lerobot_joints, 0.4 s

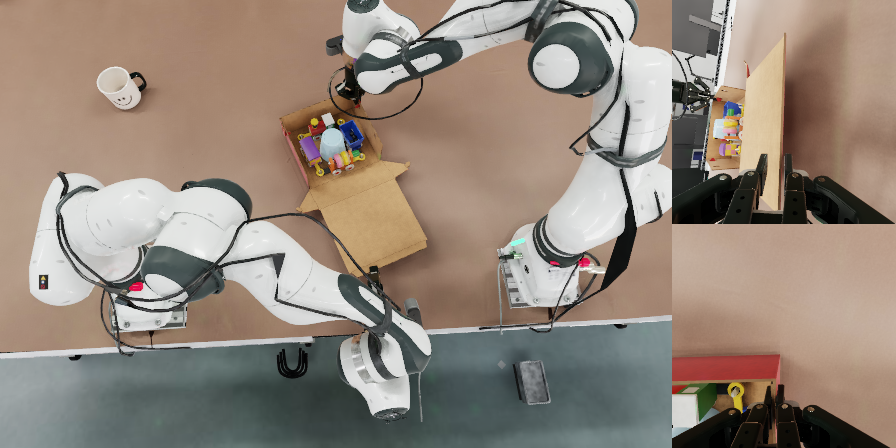R joints 21 35 25 -104 -19 135 37, 462 -71 79, 0 0 -100, 34 -94 -1, 6. L joints -94 54 -30 -89 72 84 -71, -49 -79 73, 88 -2 -48, -47 -18 -86, 20. Camera -255 16 1139, 31 0 -95, -6 -100 -1
{"right_j1.pos": 20.8, "right_j2.pos": 35.0, "right_j3.pos": 25.4, "right_j4.pos": -104.3, "right_j5.pos": -19.2, "right_j6.pos": 135.0, "right_j7.pos": 36.8, "right_grip.pos": 7, "left_j1.pos": -93.7, "left_j2.pos": 53.7, "left_j3.pos": -29.7, "left_j4.pos": -89.2, "left_j5.pos": 72.2, "left_j6.pos": 83.7, "left_j7.pos": -71.3, "left_grip.pos": 23}

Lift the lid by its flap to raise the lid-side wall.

{"right_j1.pos": 20.8, "right_j2.pos": 35.0, "right_j3.pos": 25.4, "right_j4.pos": -104.3, "right_j5.pos": -19.2, "right_j6.pos": 135.0, "right_j7.pos": 36.8, "right_grip.pos": 0, "left_j1.pos": -92.4, "left_j2.pos": 53.4, "left_j3.pos": -29.4, "left_j4.pos": -91.4, "left_j5.pos": 73.5, "left_j6.pos": 85.9, "left_j7.pos": -72.1, "left_grip.pos": 22}
